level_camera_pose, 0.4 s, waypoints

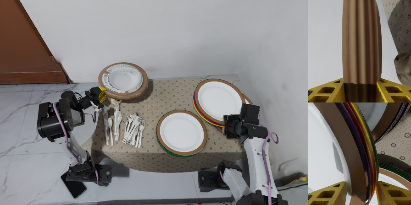R 353 809 371, -7 84 54, 2 54 -84, 32. L -242 826 553, 75 8 65, -4 100 -7, 29. Camera 965, 2 86 51, 100 -2 0
R588702343493584554502554416032 L440707388575508565496600493029

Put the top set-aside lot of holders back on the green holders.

R568706328471587541542550424000 L440707388575508565496600493000
